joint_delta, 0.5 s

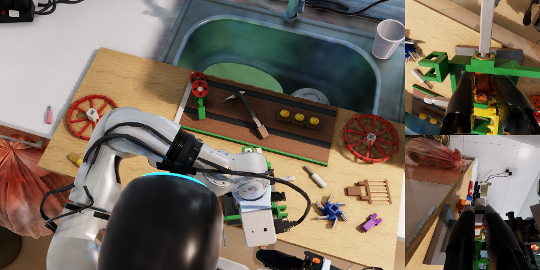R joints 37 -67 -7 -19 -81 -57 -52, 103 -125 89, 22 96 -15, -3 16 99, 9. L joints -111 15 -88 -11 -20 30 -62, 189 -102 93, 7 -17 -98, -26 95 -18, 20. Camera -90 -50 860, 47 8 -88, 16 -99 0

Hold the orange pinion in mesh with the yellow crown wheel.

R500500500500500500500491 L484517514501492487480499
